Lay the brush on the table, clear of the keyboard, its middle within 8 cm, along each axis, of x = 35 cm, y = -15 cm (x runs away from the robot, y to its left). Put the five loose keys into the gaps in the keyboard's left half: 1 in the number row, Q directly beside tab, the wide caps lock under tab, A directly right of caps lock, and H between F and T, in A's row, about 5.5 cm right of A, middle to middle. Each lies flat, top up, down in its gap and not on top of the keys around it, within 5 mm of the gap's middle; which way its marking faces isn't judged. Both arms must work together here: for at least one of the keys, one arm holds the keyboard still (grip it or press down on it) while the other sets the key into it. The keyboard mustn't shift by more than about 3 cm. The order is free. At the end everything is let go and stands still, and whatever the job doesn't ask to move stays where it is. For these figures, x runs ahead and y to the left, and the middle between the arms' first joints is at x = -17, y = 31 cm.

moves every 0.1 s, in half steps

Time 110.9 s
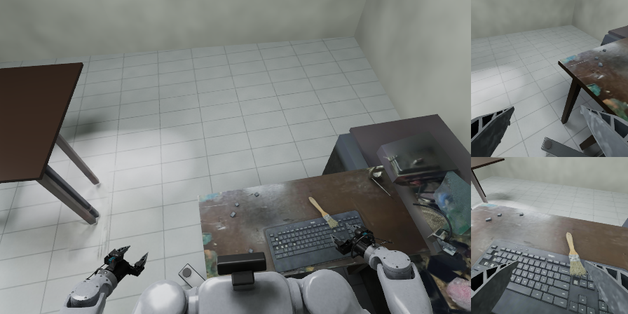C555 R594769350462558572589502546079e606700236 L400769330526559576595499468079e401684222

R498510518494500497489 L518504512498502502491
R498520534489500493489 L535508522494504503491
R492532564483496490484 L568514539490508503487
R491544582476496487489 L584518554489508506491
R486554605474494483484 L612522568489512506487
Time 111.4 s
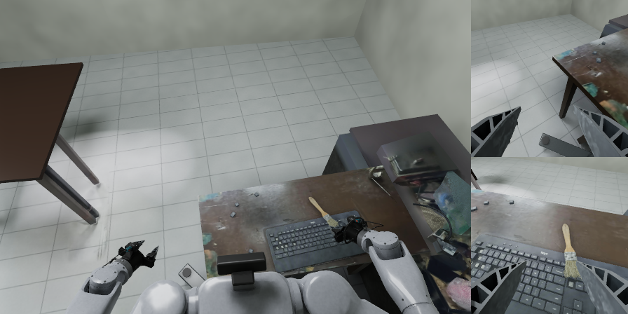C555 R594777363467572562589502545056e614701252 L412773339525566571594500466061e395686231

R485562613471494482489 L625526576489514506491
R485568615469494480484 L642532582485516506487
R485570613469492480489 L651536587483518508491
R488572596471492480492 L659538592483520508487
R491572584473492479500 L659542592483520508491
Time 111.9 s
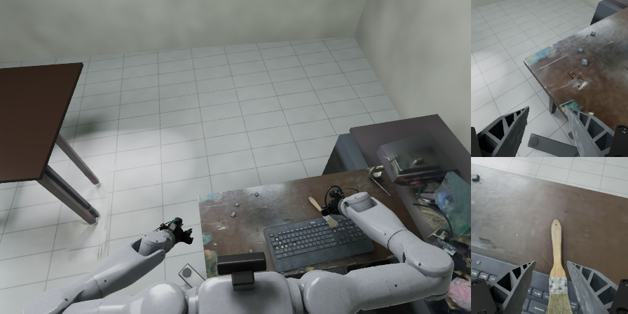C555 R592795388478589540589502545036e619693297 L445783360526578557591501458041e383695271

R492566549478492483500 L653548591483520510487
R493558527482492486500 L651548591485518510491
R497534506491496493500 L638552583485516510492
R500514502 L629556576485516508500
L605560563487512508500
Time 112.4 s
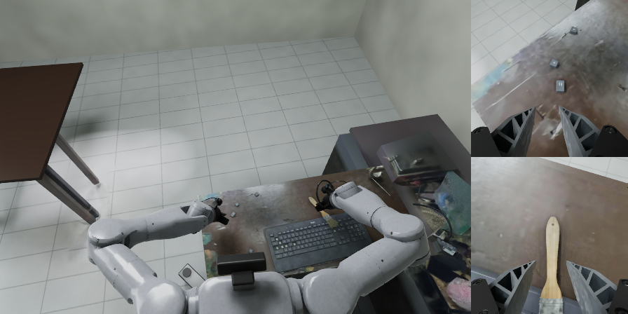C555 R591804393483594530588500548036e612692316 L478797381525587541584501446027e401703318

L588560553489510506500
L557556531491508505500
L533548520493504505500
L513530506
L504512499
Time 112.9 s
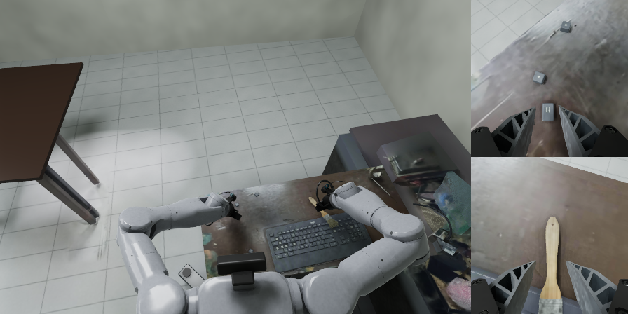C555 R592804393483594530588500548036e612692316 L488807387524591535582500443027e415709330

L499504496
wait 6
R500510498 L500508500
R502520498 L500516500
R501534496 L500526500
R501540496 L500530500
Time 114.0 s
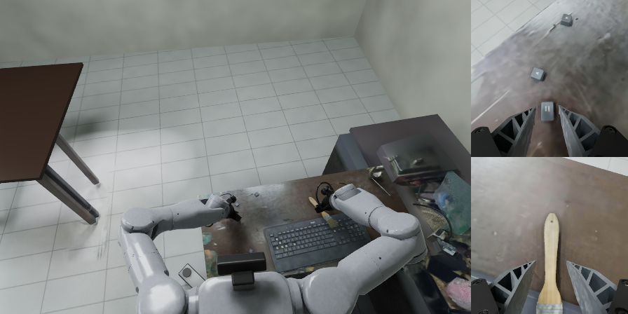C555 R592807393483594531588500548036e611693317 L488810387524591534582500443027e416710330

R499538496 L500528500
R500530498 L500522500
R498516500498500500464 L500512502502500500473
R498504500498500500464 L500504502502500500473
R496498503500500500478 L500500502500500500485
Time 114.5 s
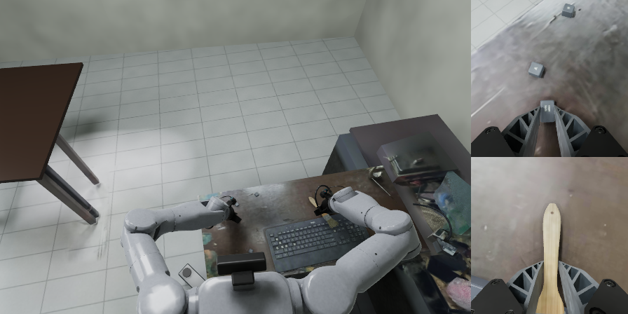C555 R592814392484594530588500548016e609696320 L488815386524591535582500443016e417712330

R498498500500500500484 L500500500500500500485
R496498501500500500484 L500500502500500500485
R496498501500500502484
hold
hold
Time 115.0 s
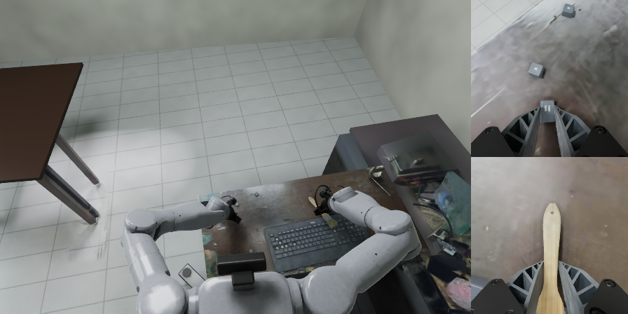C555 R592813392483594530587500549016e609696320 L488815387524591534582500443016e417712330

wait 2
R501486504 L505482495
R503474506 L511464491500504500490
R511462525504522499490 L537446475502516498490
R519456540506542499490 L556442462502524498490
R526468559510560501490 L583452441502536498490
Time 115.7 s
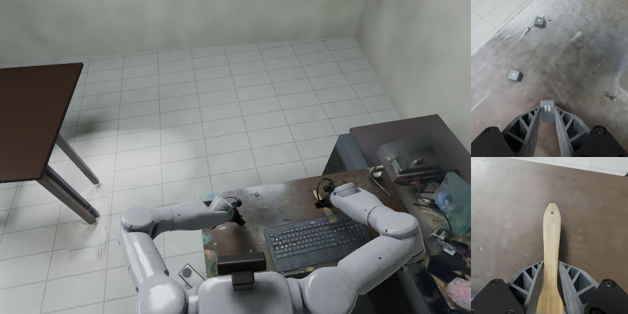C555 R595807397489594534594499534016e611694318 L494807380527591531576499435016e416709330

R533482570512572500490 L598460429502542500490
R537504570510578499490 L610474413500548500490
R534514572512580498490 L611484411502552500490
R526528563510570499490 L609496411500550500490
R519538554508560499490 L605502411500546500490
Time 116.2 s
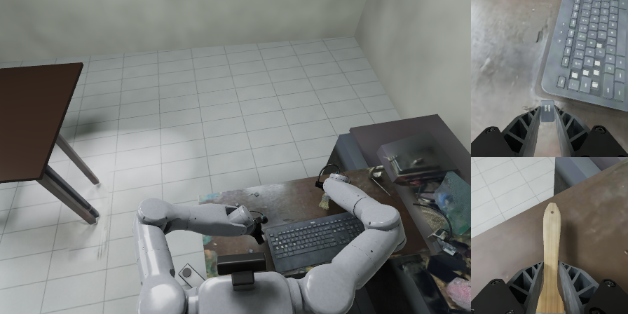C555 R605806415517589543593500464016e604700326 L520802360538591518543500410016e428707336

R513538535504536499490 L593510425500538500490
R500536518502514500490 L582518431500532500490
R501522506 L556524452500520500490
R498510500 L538526465500510500490
L516518486
